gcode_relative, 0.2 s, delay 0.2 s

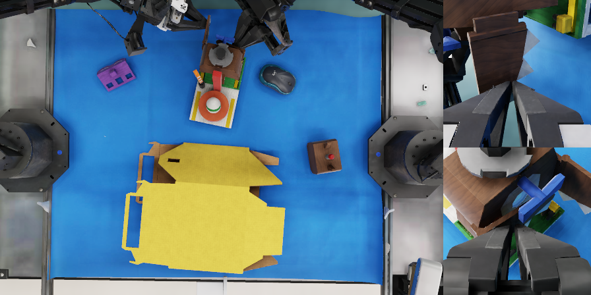R 247 -39 95, -44 63 -64, 82 57 -1, 0. L 298 43 95, -17 -88 -45, 13 44 -89, 0. Camera 3 -3 722, 2 0 -100, 2 -100 0

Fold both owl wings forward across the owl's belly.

T1 G91 G1 X0.0 Y0.0 Z0.0 A0.0 B0.0 C0.0 S0.2
T2 G91 G1 X-5.0 Y-6.6 Z0.0 A0.3 B0.0 C-1.9 S0.0
